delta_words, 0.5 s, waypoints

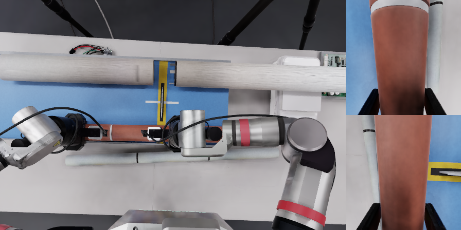R 33 921 -80, -15 99 -8, 2 9 100, 57. L -293 924 -73, 16 98 -9, -2 -9 -100, 57. Camera 1095, 2 100 -2, 100 -2 0

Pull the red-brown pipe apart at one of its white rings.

R right 12 up 37 away 7 tipaway 0 close 41 L right 13 up 38 away 9 tipaway 0 close 41
